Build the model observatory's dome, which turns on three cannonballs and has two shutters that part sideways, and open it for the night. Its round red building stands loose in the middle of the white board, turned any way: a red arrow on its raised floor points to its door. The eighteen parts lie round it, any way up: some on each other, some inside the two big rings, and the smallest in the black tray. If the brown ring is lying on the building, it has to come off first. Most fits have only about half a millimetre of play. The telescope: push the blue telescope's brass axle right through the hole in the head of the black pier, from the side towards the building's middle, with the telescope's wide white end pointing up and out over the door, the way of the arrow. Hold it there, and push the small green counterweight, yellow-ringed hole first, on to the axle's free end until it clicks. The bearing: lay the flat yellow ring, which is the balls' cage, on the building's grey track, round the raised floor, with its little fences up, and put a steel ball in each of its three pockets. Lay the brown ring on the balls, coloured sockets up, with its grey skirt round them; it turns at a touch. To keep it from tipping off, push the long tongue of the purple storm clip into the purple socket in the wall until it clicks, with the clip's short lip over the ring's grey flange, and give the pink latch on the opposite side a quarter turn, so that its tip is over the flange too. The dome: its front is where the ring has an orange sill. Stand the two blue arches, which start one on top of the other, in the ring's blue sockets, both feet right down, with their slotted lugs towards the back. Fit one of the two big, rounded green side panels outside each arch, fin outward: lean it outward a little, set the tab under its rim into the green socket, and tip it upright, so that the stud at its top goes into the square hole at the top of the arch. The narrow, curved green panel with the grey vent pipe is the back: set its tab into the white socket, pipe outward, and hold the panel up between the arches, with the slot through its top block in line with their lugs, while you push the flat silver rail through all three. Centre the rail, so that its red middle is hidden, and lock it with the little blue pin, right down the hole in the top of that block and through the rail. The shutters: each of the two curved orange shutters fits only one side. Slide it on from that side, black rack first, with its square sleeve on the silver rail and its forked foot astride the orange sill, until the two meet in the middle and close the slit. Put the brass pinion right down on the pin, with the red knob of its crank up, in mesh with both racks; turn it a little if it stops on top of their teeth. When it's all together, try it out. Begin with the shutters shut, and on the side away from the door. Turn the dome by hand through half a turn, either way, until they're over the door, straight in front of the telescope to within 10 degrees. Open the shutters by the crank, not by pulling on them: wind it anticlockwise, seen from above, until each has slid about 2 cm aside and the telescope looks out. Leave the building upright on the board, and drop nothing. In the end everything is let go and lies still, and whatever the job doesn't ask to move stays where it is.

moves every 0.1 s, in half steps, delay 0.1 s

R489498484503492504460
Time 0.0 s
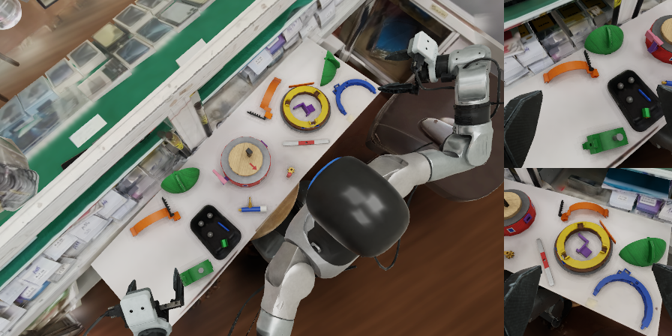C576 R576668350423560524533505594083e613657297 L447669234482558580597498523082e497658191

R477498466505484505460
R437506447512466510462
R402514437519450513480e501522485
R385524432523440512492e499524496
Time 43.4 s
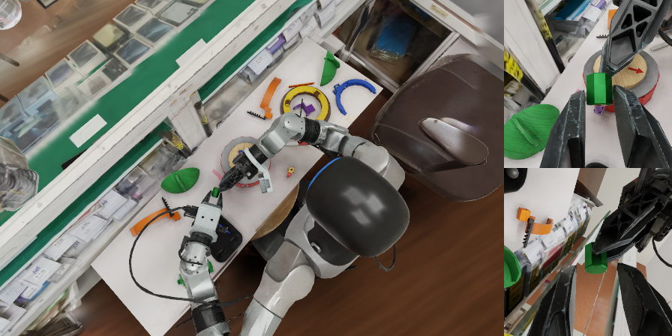C576 R477687281426529439501410456029e551689316 L475688281521537590595515472018e486657198

R491504496
R494502499
hold
hold
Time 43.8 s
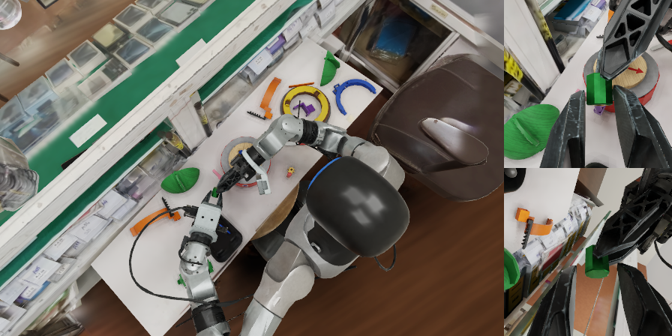C576 R475687280426529440501410456029e550689315 L475688281521537590595515472018e486657198

hold
R500500500500502500471
R500500500500502500471
R500502500500500500483
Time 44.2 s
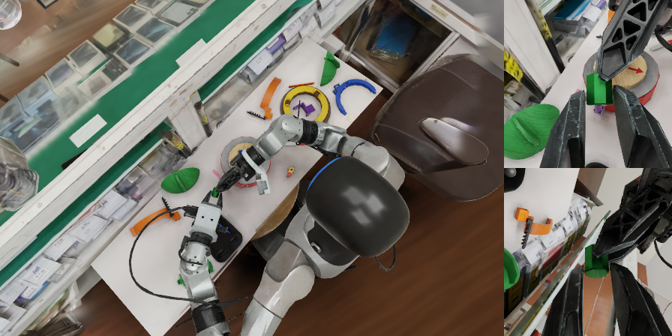C576 R475687280426529440501410456018e550689315 L475688281521537590595515472018e486657198

R500502500500500500483
R500502500500500500483
hold
hold
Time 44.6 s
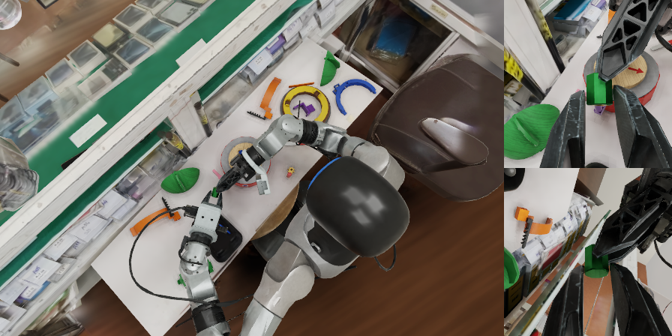C576 R475687280425529440501410456017e550689315 L475688281520537590595515472018e486657198

hold
hold
L500500500500500500514
L500500498500500500508
L500500500500500500505
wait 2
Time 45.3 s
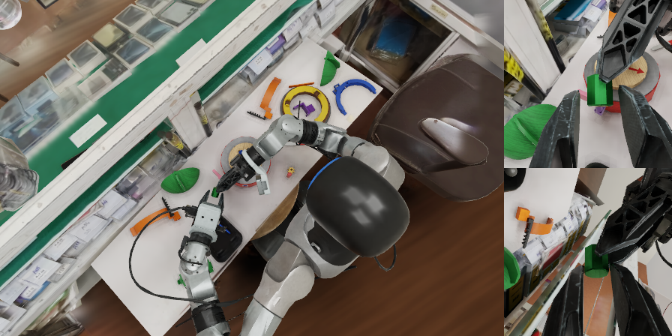C576 R475687281425529440501410456017e550689315 L475688281520537591595515472026e486658198

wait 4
L498496488
L496494478
L494492477
L495494485
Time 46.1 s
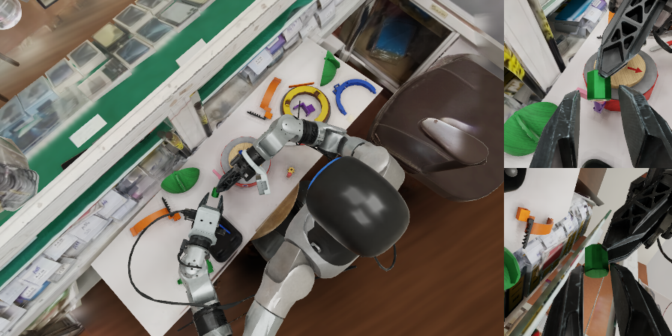C576 R475687280425529440501410456017e550689315 L475687279520537591595514473025e487658196

L495496487
L495498487
L495498485
L495498485
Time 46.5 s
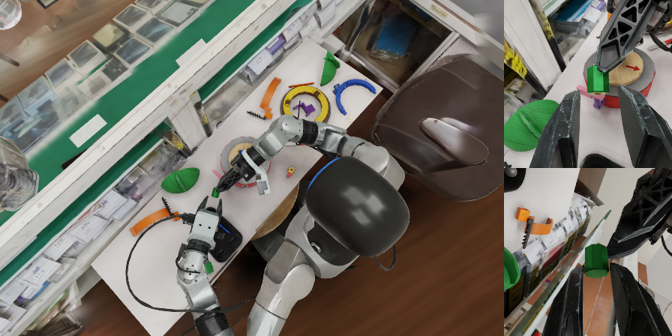C576 R475687280425529440501410456017e550689315 L474686276521537591595515473025e489659195

L495498485
L495498487
L494498491
L495500495
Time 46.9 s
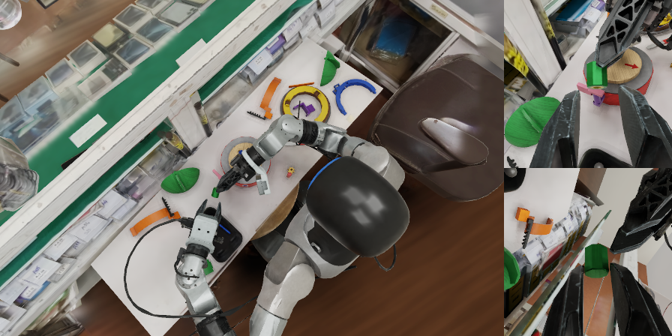C576 R475687280425529440501410456017e550689315 L474685274521536591595515472025e491659194

L497502496
L499502496
L499502496
L500502498
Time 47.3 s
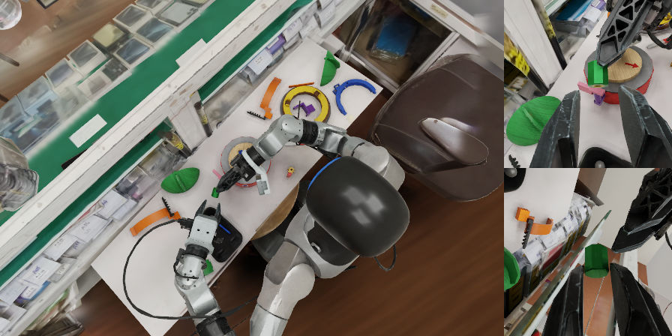C576 R475687280425529440501410456017e550689315 L474685274520537591595515473025e491659194

L500502498
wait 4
R508498509490496492490
R518496519481492483490
R531492533463488475490
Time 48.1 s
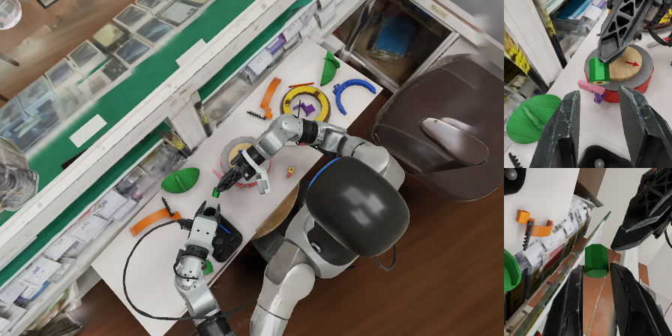C576 R476687281427529438499409459017e550688316 L473685274520537591595515473025e491659194

R541488543449486469490
R546482550439488469490
R549478552435490470490
R552478557434496474490
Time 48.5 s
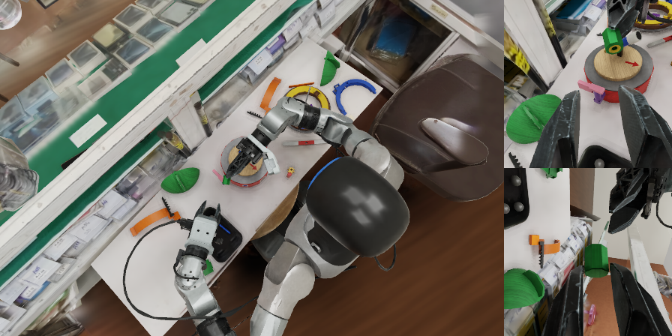C576 R483686289436522426483403486017e553684321 L473685274520537591595515473025e491659194

R553480563434502476490
R554490571436512476490
R555502577438520473490
R556526581454532470490
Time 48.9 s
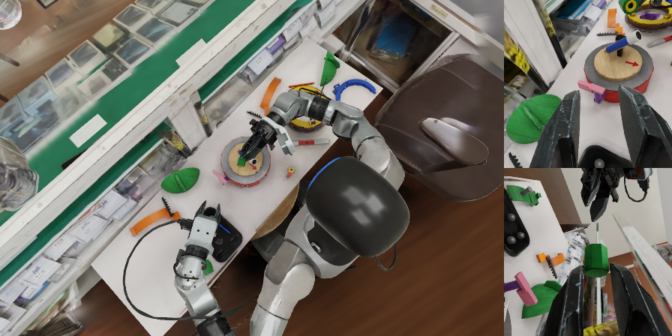C576 R492684301435504424467408523017e560682324 L473685274520537591595515473025e491659194

R554546581467540468490
R549570574494548469490e586508481
R541578567511550473490e579510475
R529574556531544480490
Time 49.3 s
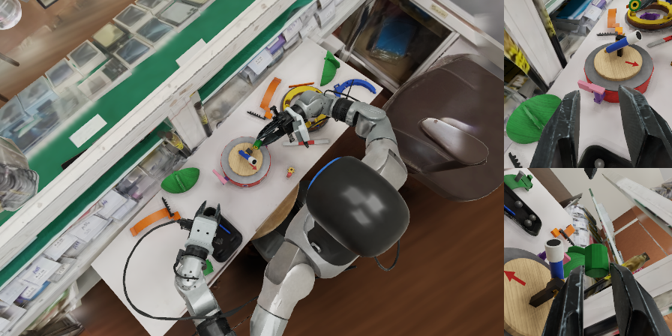C576 R503694314419506442460422548017e574682323 L473685274520537591595515473025e491659194

R522564549540538486490
R510550531539530492490
R502540520536526495490
R489522506526518499490
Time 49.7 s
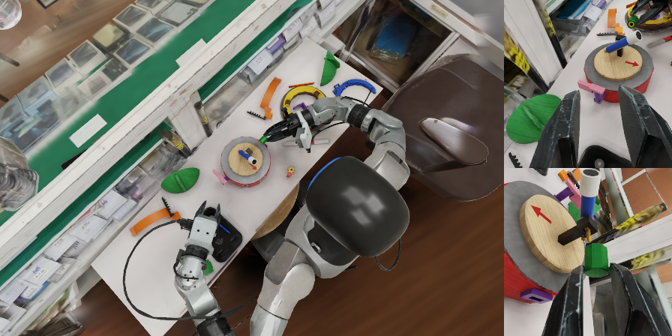C576 R506706321409522464463417542017e583684318 L473685274520537591595515473025e491659194

R483512495518510501490
R489504496510506500490
R498504498
R502504502
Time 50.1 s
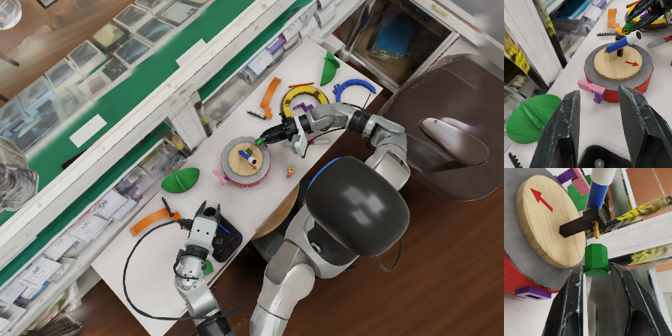C576 R504708320407525472466413536017e585686316 L473685274520537591595515473025e491659194

hold
R502502502
R504502501
hold
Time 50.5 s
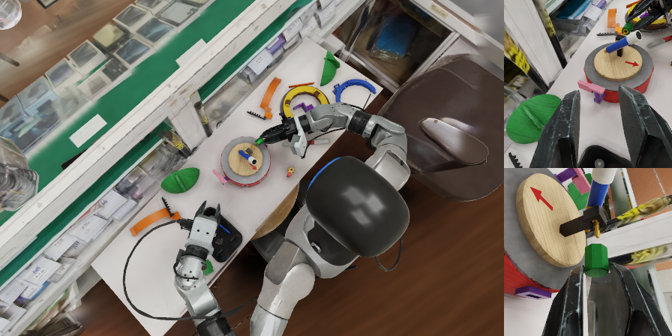C576 R504708321407525473466413536017e585686316 L473685274520537591595515473025e491659194

hold
hold
hold
L502504500504504511500
L506508499510508520500
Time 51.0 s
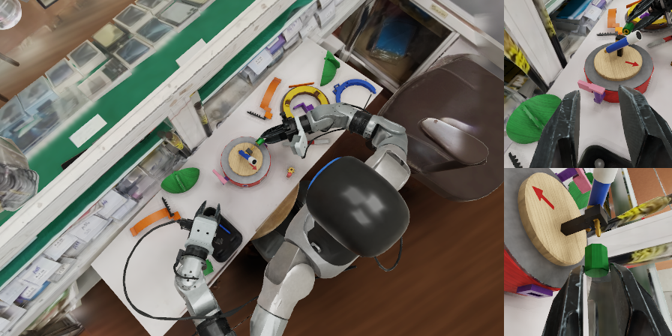C576 R504708321407526473466413536017e585686315 L473685274520537591595516473025e491660194

L522530530516516540500
L538548562519520555500
L557564583512524565500
L569572584507522566500
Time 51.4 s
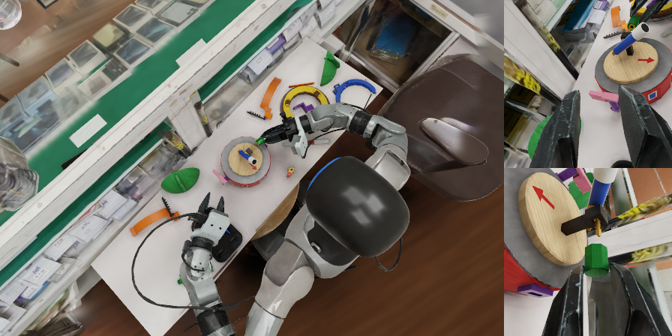C576 R504708321407526473466413536017e585686315 L476689281518533593584544468025e487664197

L570572576497520560500
L565574565490514553500
L555568551488510541500
L543558545488506533500
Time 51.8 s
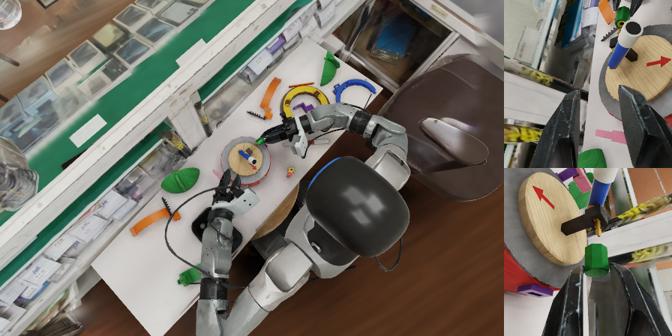C576 R504708321407526473466413536017e586686315 L486697297516536592558572462025e479672207

L529544533488506521500
L519530527492504514500
L512520512495502507500
L507510505
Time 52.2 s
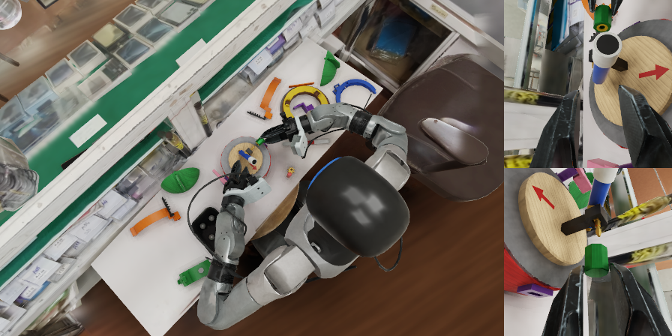C576 R504708321407526473466413536017e586686315 L491704303514542590549576457025e477681215

L504502499
L504496501
L506496501
L506496501
L504496501
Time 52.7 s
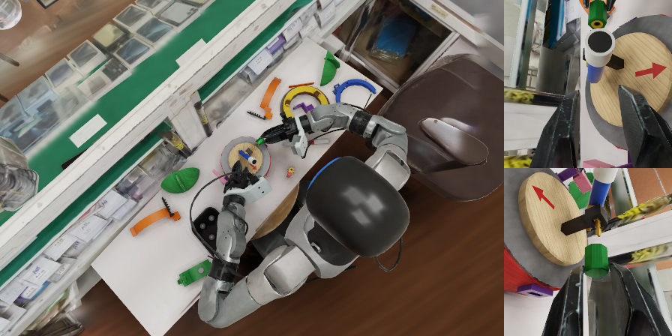C576 R504708321407526473466413536017e586686315 L491705303513543589548576456025e477682215

L502496502
hold
hold
hold
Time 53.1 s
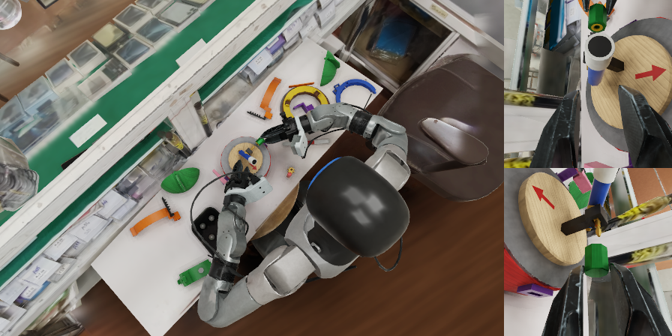C576 R504708321407526473466413536017e586686315 L492705303514543589547576456025e477682216

hold
L502504512
L504506520
L505512524
L501514518
L501512514498498502500
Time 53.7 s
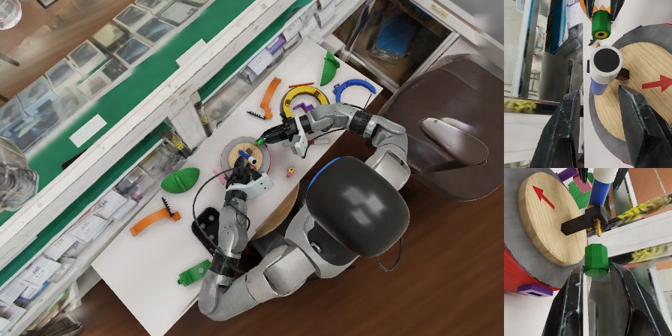C576 R504708321407526473466413536017e586686315 L493705307514542590547577457025e477685219

L500510512
L500510512
L500510512
L500510512
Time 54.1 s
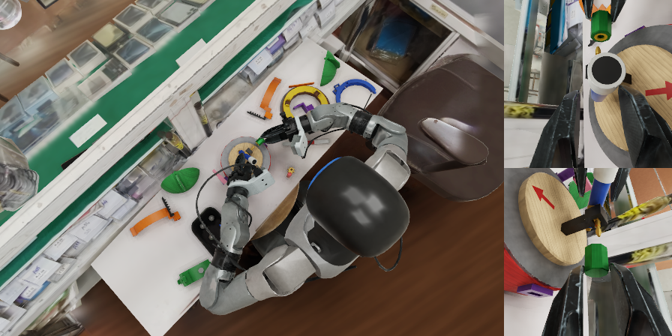C576 R504708321407526473466413536017e586686315 L493706309513542590546577457025e477686221

L500508510
L499504506
hold
hold
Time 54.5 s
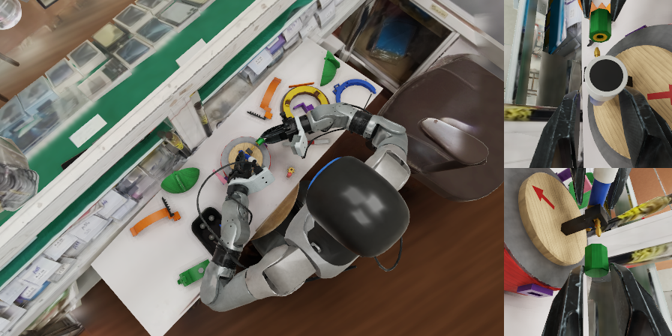C576 R504708321407526473466413536017e586686315 L493708310513543589546577456025e477687223

hold
L500500502500500498475
L500500500500500498475
L500500500500500500485
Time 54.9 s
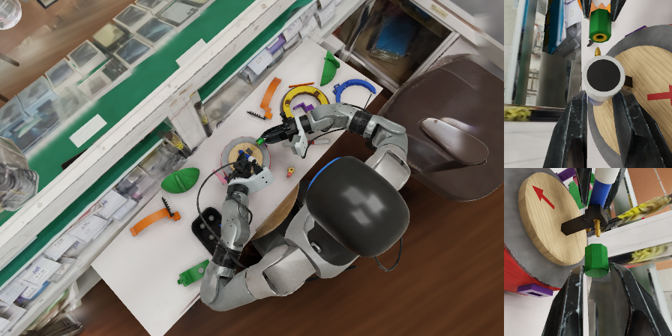C576 R504708321407526473466413536017e586686316 L493708310513543589546577456015e477688223

L500500500500500500486
L500500500500500500486
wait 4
R500496498496500491490
R499494494492498481490
R494494491491500485490
R490496490495500493490
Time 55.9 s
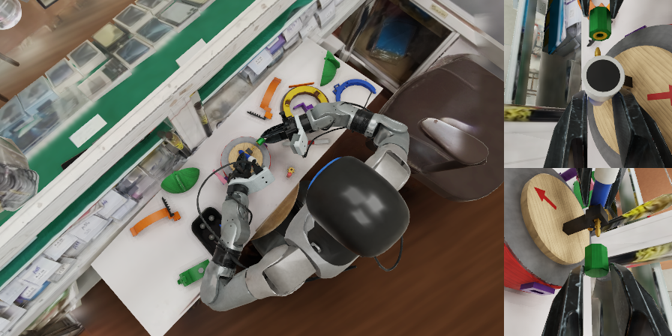C576 R504708320409531472460416537017e586685316 L493708310513543589546577456015e477688223

R491498494
R495500495
R495498497
R497498496
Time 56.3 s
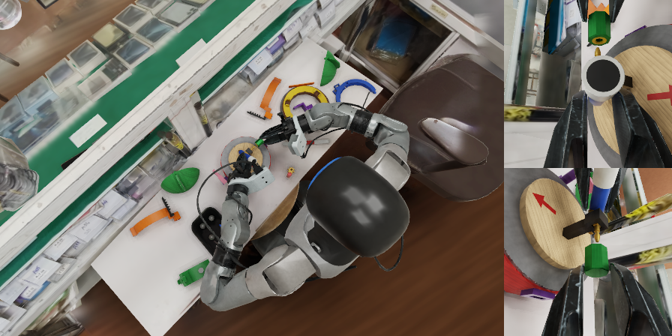C576 R503707320410533472458417538017e586685316 L493708310513543589546577456015e477688223

R497498496
R497498496
hold
hold
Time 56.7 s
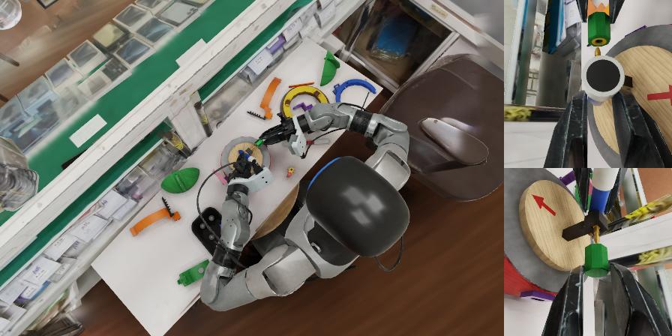C576 R503707319410533472458417538017e586685316 L493708310513543589546577456015e477688223

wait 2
R500498500
R500498502
R500498500
R498500500
R498500498
R498502498
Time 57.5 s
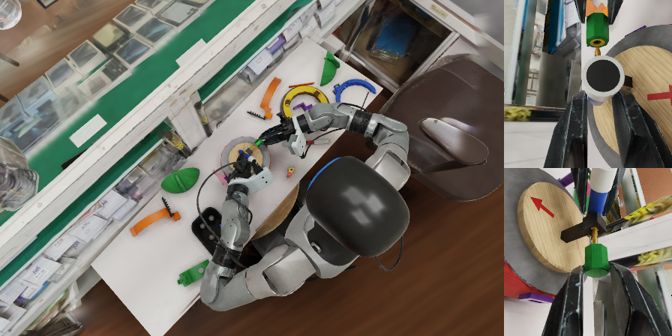C576 R503707319410532472459417538017e586685316 L493708310513543589546577456015e477688223

R497502496
R497502496
R497502496
R497502496
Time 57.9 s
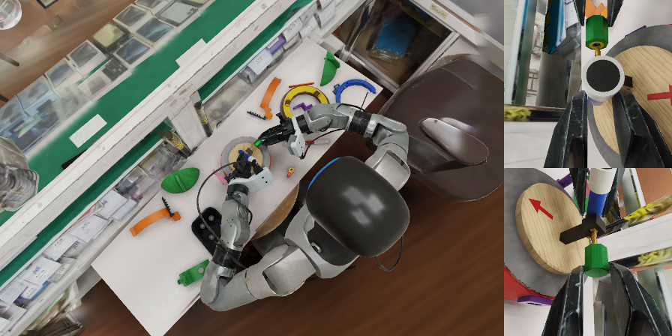C576 R502707319410532472459418539017e586685316 L493708310513543589546577456015e477688223

R497502496
R497502496
R497502496
R497502496
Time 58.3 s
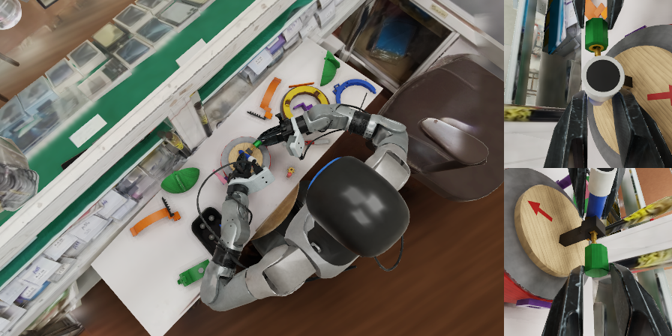C576 R502707318409532472459418539017e585685316 L493708310513543589546577456015e477688223

R497502496
R497502496
R497502496
R497502496
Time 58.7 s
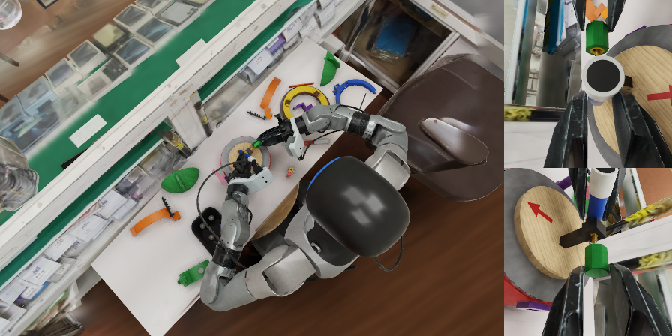C576 R502707318410532472459418539017e585685316 L493708310513543589546577456015e477688223

hold
hold
hold
hold
R500500498500500498490
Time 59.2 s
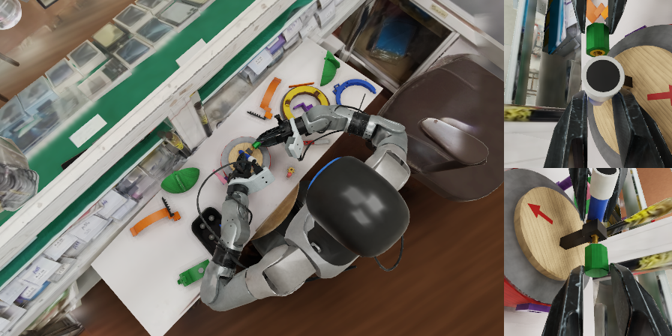C576 R501707318410532472459418539017e585686316 L493708310513543589546577456015e477688223

R500500500500502498490
R498500498
hold
R498500498
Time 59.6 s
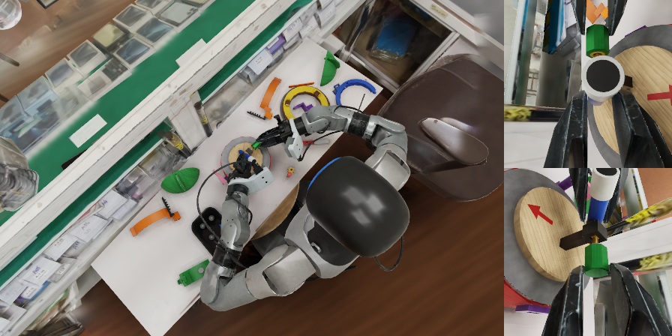C576 R501707318410533472458418539017e585686316 L493708310513543589546577456015e477688223

R498502498
R497502496
R497500496
R495500495
